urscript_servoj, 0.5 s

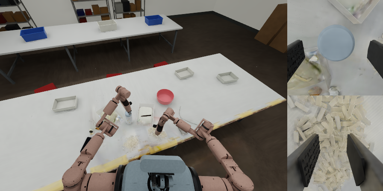R joints -26 94 23 -57 53 87 -16, 482 -71 42, 12 8 -99, 94 -33 9, 33. L joints -155 -98 124 -58 -33 109 17, 596 224 222, 8 -11 -99, -82 -57 0, 82. Camera -49 70 1206, 65 1 -76, 3 -100 2
servoj([-0.4488, 1.6338, 0.3958, -1.0035, 0.9183, 1.5178, -0.2856]) # right
rq_move(153) # right
servoj([-2.7093, -1.7180, 2.1646, -1.0160, -0.5775, 1.9079, 0.2906]) # left
rq_move(1) # left

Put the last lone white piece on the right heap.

servoj([-0.4645, 1.8219, 0.3536, -0.9752, 0.9250, 1.6514, -0.4780]) # right
rq_move(151) # right
rq_move(0) # left
